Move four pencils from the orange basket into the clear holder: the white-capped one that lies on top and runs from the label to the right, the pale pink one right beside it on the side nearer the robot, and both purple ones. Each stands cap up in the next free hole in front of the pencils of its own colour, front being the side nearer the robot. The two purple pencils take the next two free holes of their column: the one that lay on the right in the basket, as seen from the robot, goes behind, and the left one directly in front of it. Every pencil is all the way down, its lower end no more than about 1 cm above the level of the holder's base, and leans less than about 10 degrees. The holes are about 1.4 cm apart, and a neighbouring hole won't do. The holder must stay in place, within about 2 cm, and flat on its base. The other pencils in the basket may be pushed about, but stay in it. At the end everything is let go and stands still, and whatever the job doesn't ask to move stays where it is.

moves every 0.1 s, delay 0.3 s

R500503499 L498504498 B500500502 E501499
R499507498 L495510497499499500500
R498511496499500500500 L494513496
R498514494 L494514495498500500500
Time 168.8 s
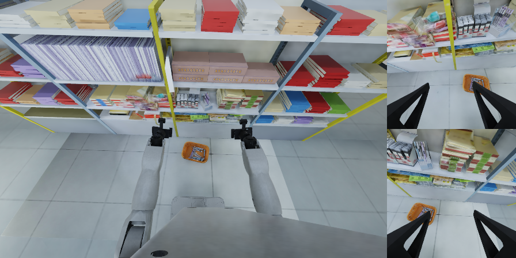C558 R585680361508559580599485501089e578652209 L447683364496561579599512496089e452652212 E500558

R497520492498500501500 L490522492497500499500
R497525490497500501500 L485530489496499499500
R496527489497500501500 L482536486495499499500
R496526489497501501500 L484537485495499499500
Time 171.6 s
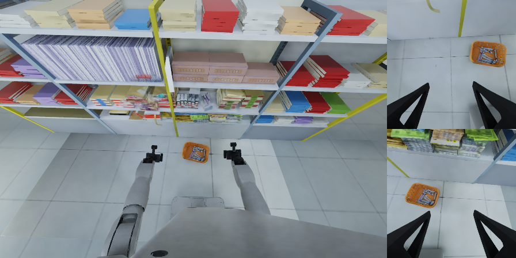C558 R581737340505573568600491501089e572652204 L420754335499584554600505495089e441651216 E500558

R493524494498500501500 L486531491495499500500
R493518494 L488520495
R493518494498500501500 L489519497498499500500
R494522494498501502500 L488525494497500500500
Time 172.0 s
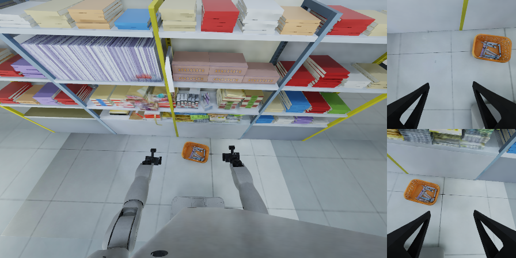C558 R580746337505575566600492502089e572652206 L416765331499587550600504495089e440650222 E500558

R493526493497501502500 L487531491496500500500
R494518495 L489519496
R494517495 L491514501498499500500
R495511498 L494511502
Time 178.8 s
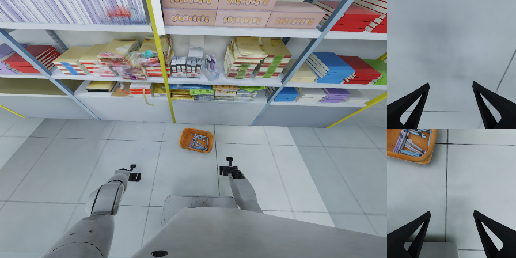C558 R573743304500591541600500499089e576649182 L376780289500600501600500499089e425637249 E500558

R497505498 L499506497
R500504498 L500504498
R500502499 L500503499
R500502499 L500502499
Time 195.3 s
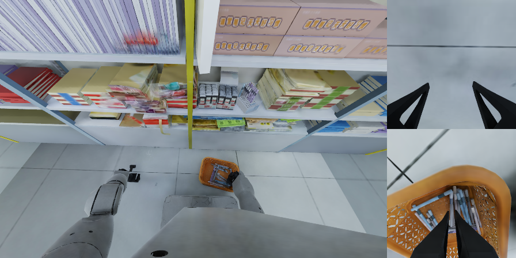C558 R581775286500600501441500419012e567651203 L371779290500600500600500499089e420636251 E500558

R503510500e510502507
R507507499
R506507500
R502508501
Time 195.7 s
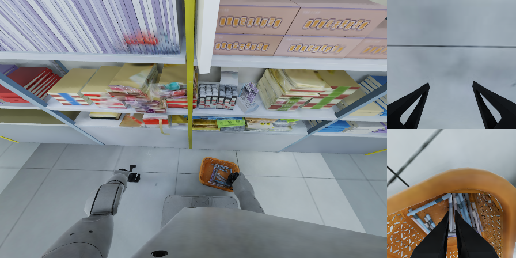C558 R581778286499600501441500420012e568651205 L371779290500600500600500499089e420636251 E500558

R501509501
R500507501
R500504501
R500503501
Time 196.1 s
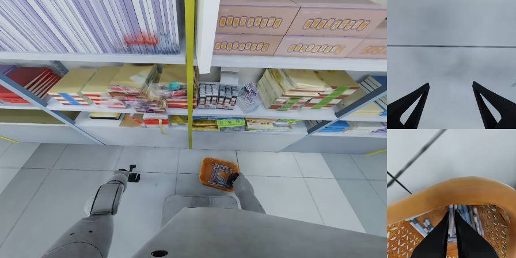C558 R583781285500600500441500419012e569651207 L371779290500600500600500499089e420636251 E500558

R500502500
hold
hold
hold
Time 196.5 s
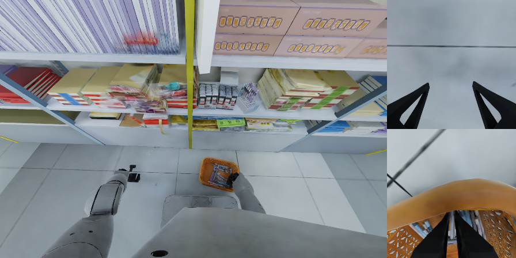C558 R583782285500600500441500419012e569651209 L371779290500600500600500499089e420636251 E500558

R500502500
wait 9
R499503500
R498505500
R499506500
R500505501
R500505501
R499505502
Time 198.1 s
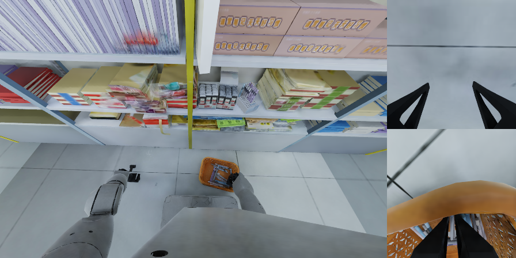C558 R583783285500600500441500419012e569651210 L371779290500600500600500499089e420636251 E500558

R499505501
R499505501
R498504500
R498503500
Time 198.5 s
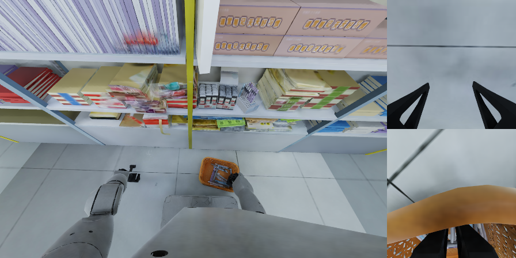C558 R584784285500600500441500419012e569651211 L371779290500600500600500499089e420636251 E500558

R498502501
R499501501
R499501501
hold
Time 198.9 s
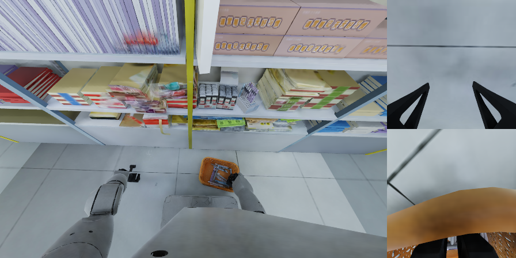C558 R584785285500600500441500419012e569651212 L371779290500600500600500499089e420636251 E500558

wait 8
R500502500500500500495
R500502500500500500495
R500501500500500500495
R500501500500500500495
R500502500500500500495
R500502499499500500495
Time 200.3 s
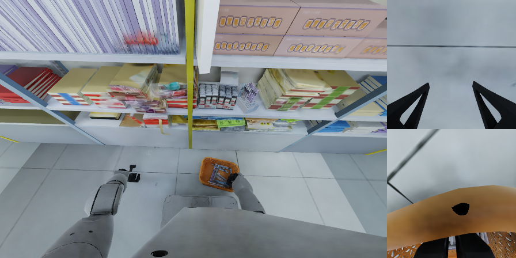C558 R583785285500600500441500419007e569651212 L371779290500600500600500499089e420636251 E500558

R497497502500500500506
R495492504
R496482503
R498476499
R501467495
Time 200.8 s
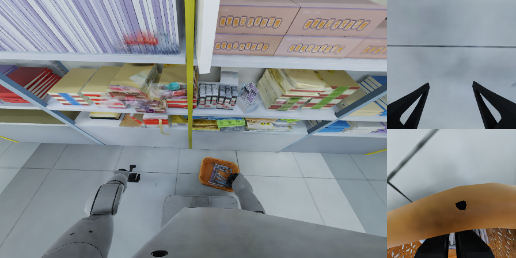C558 R583784286500600501441500419007e569651211 L371779290500600500600500499089e420636251 E500558

R503460492
R505466493
R508475494
R505489495e514499489
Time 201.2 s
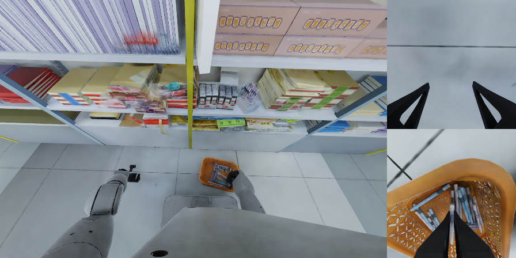C558 R580772288498600501440500420007e569651203 L371779290500600500600500499089e420636251 E500558

R502497497e512500495
R503501498
R505502498
R503502498
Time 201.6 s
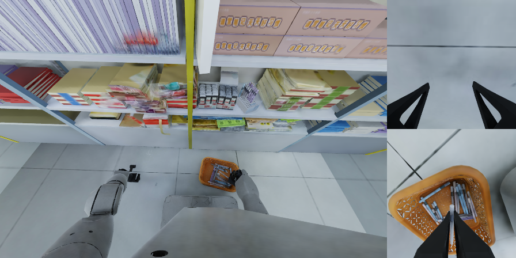C558 R581762287499600501441500419007e572650195 L371779290500600500600500499089e420636251 E500558

R503502498
R503502498
R502502498
R501502499
R500502499
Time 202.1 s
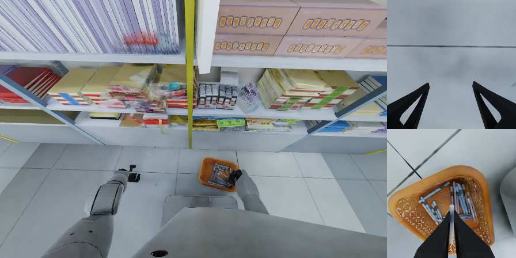C558 R581762287499600501441500419007e573650195 L371779290500600500600500499089e420636251 E500558

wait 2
R501494504503498500500
R502487508506497500500
R503476514512494499500
R503468518516492499500
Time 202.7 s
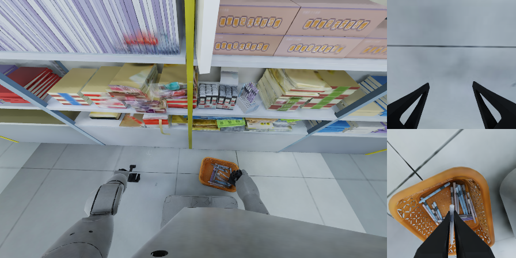C558 R581762287499600501441501419007e574650194 L371779290500600500600500499089e420636251 E500558

R503464518517491499500
R504465516516491498500
R504465518516492498500
R504464519517492497500
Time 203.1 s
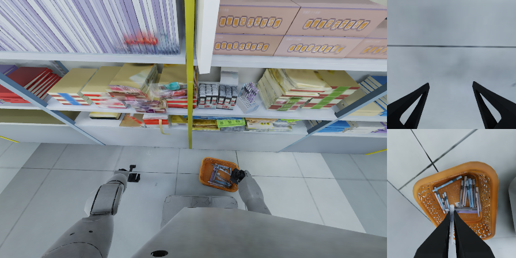C558 R583751294500598519448517416007e576648187 L371779290500600500600500499089e420636251 E500558

R503463519517492497500
R503463518517492496500
R504464518517492495500
R504464519517492495500
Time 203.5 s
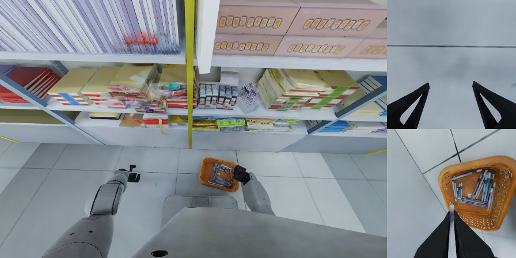C558 R584736302501591542459539417007e580646179 L371779290500600500600500499089e420636251 E500558

R504463518515491494500
R504462518514491492500
R504461518513490490500e512497494
R502462517512488489500e513497497
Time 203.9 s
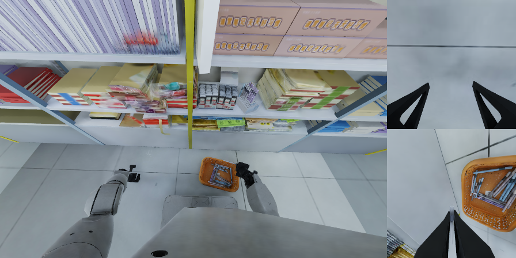C558 R586721310501578563471561426007e584643173 L371779290500600500600500499089e420636251 E500558

R501464515509488488500
R503465513507488486500
R504465513506488485500
R502467512505488485500
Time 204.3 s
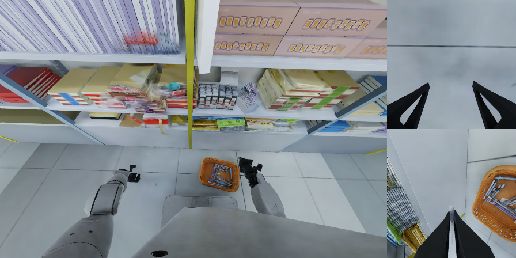C558 R588705317501565576492576435007e590641171 L371779290500600500600500499089e420636251 E500558

R501469511503488485500
R501468511503488485500
R502466513504488484500e523495509
R502465514504489484500e522496510
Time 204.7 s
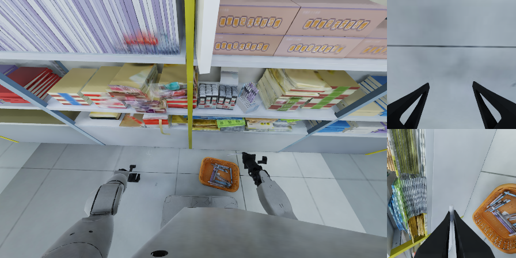C558 R589691322502559581518579442007e601639172 L371779290500600500600500499089e420636251 E500558

R501466514504489485500
R499466513504489484500
R503466513504489483500
R502466513505489484500
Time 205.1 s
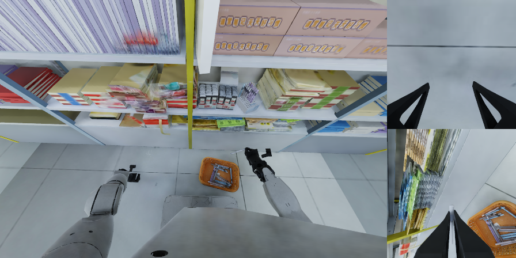C558 R590679326502556583544574449007e611635175 L371779290500600500600500499089e420636251 E500558

R501466513504490483500e523492515
R501467513504490483500e522492516
R500465513504490484500
R500466512504490483500
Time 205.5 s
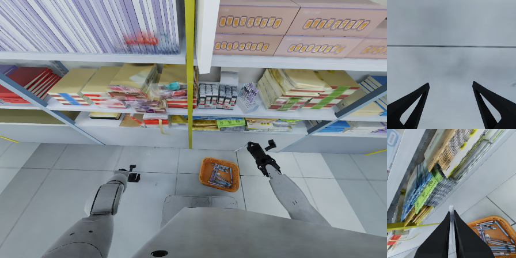C558 R592665330502551586567563461007e622631180 L371779290500600500600500499089e420636251 E500558

R502466513504491482500
R502466513504491483500
R502465513504491483500
R502465513504491482500
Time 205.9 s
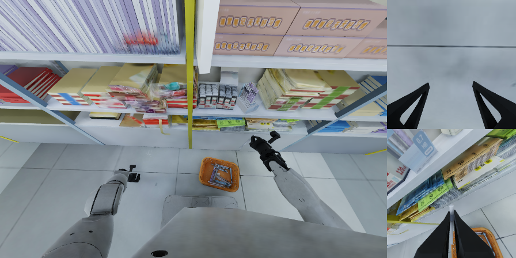C558 R592652334502547588585546473007e632626186 L371779290500600500600500499089e420636251 E500558

R501464513504491482500e518488519
R501463512504492482500e517488518
R502454512505493484500
R502445513505493484500
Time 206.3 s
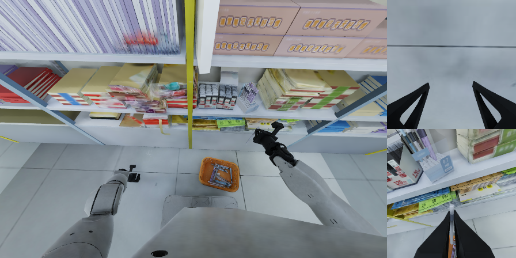C558 R593639339502543590596524487007e641619193 L371779290500600500600500499089e420636251 E500558

R502440511504495489500
R502439509504498494500e503499518
R500454505503499498500e495509512
R497470502
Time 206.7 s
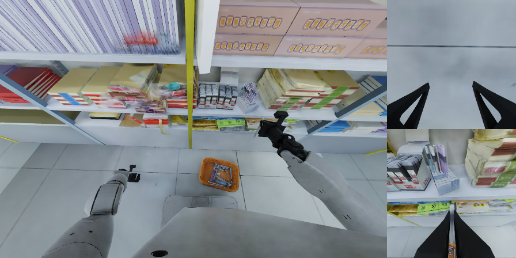C558 R593622343501540592600503497007e648613200 L371779290500600500600500499089e420636251 E500558

R497488500
R499496501
R500498501
hold
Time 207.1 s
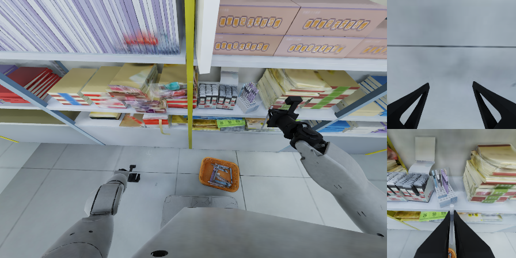C558 R594606345501537593600499499007e649613205 L371779290500600500600500499089e420636251 E500558

hold
R498493507504497500500
R497487513508493500500
R497480518512490501500
R500479521513489500500
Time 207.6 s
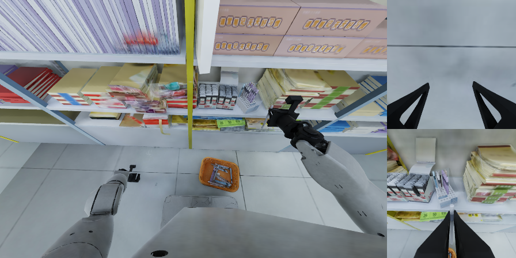C558 R593604345500536593600500500007e650612206 L371779290500600500600500499089e420636251 E500558

R500478522513489501500
R499477522513489502500
R499476523513489502500
R499477523513489503500
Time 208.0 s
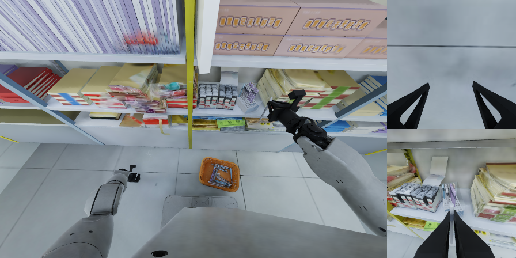C558 R590596351484520597599501516007e652609208 L371779290500600500600500499089e420636251 E500558

R495484528514491504500e487517522
R493490533515495505500e476528527
R491503531511498505500
R492512524506500503500
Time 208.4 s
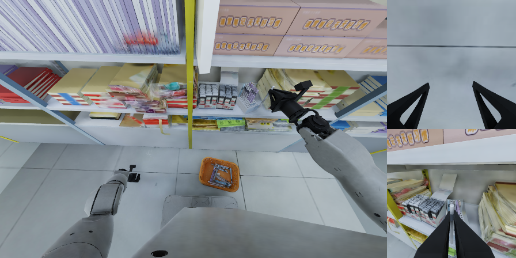C558 R588586360467501594594500533007e653608213 L371779290500600500600500499089e420636251 E500558

R496508514503500502500
R498509510
R498511509
R498512509
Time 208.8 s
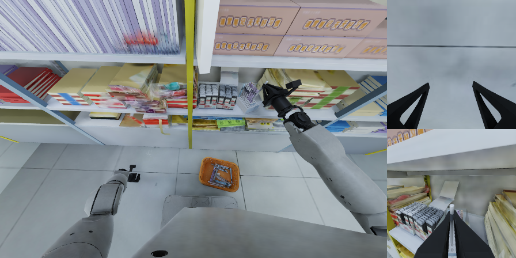C558 R585589370464488593593500536007e645617221 L371779290500600500600500499089e420636251 E500558

R497512506
R498509505
R498506505
R498506505
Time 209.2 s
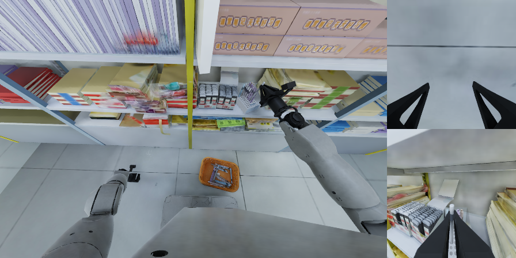C558 R585592373464487593593500536007e643618223 L371779290500600500600500499089e420636251 E500558

R498507504
R498507504
R498507505
R499504503
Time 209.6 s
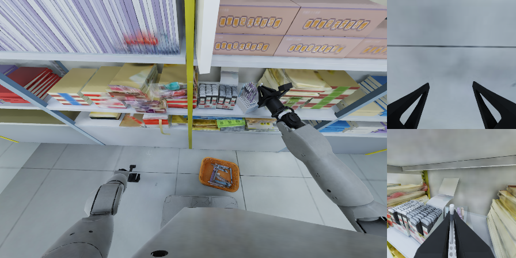C558 R584595375464487593593500536007e642620224 L371779290500600500600500499089e420636251 E500558

hold
hold
hold
R499503501
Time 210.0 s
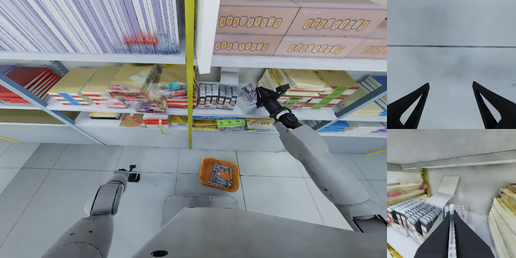C558 R584597376464487593593500536007e641621225 L371779290500600500600500499089e420636251 E500558

R498506502
R498508502
R497508502
R498508502
R498508503
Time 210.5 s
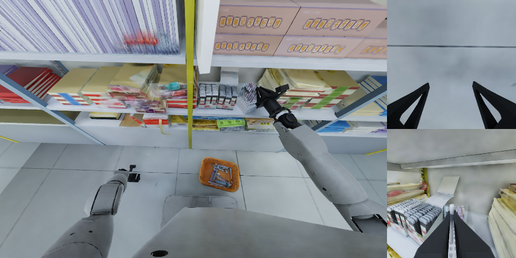C558 R584598376464487593593500536007e640621225 L371779290500600500600500499089e420636251 E500558

R498508503
R498508503
R498509502
R499509502
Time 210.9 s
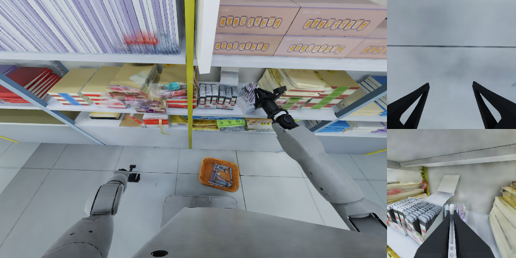C558 R583601377464487593593500536007e639622225 L371779290500600500600500499089e420636251 E500558

R499506501
R499503501
hold
hold
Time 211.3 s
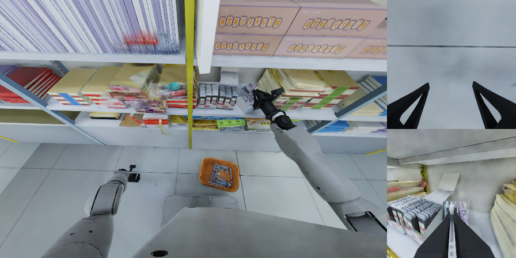C558 R583603378464487593593500536007e638623226 L371779290500600500600500499089e420636251 E500558

hold
hold
hold
R500502500
R500502500
R500502500
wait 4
R500506504496500498500
R499510507493500497500
R499509507493500497500
R501504504496500498500
R502505503497501499500
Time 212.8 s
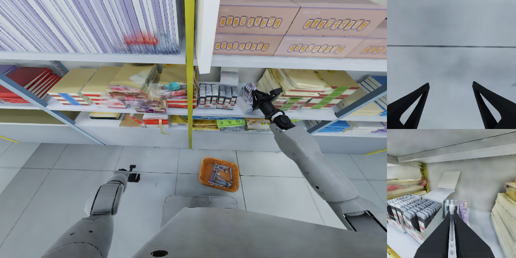C558 R582605379464490593593500536007e638623226 L371779290500600500600500499089e420636251 E500558

R501508503497501499500
R500510502497500499500
R501509502497500499500
R501508503497501499500
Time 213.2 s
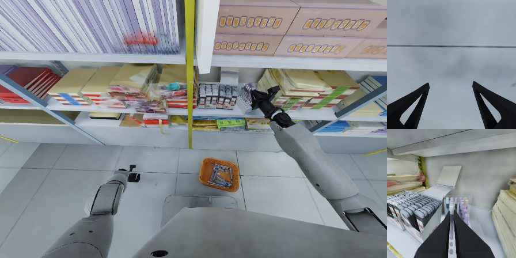C558 R581607381464496593593499536007e638622228 L371779290500600500600500499089e420636251 E500558

R500505502498500500514
R501502501499500500507
R502502500
R501502500
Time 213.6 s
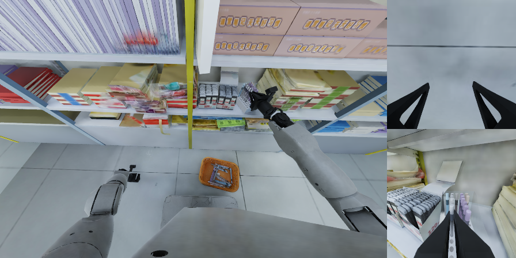C558 R581610381464500593593499536009e638622229 L371779290500600500600500499089e420636251 E500558

hold
R501502500
hold
hold
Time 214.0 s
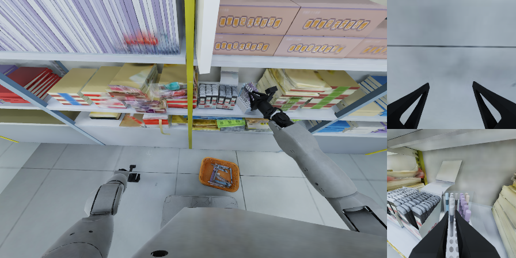C558 R581610381464501593593500536014e639622229 L371779290500600500600500499089e420636251 E500558

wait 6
R504500491
R507499482
R511500472
R512502467
R512504463
R512506462499501500500
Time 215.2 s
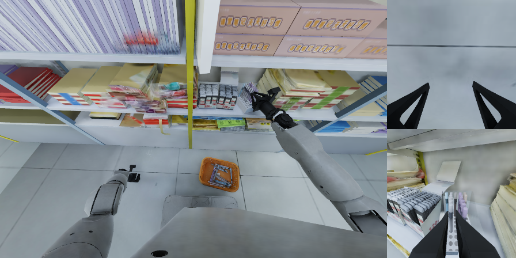C558 R583609378464501593593500536014e641620225 L371779290500600500600500499089e420636251 E500558

R510506463499502500500e511491463
R505507475e505496475
R501507486
R495512483498506499500
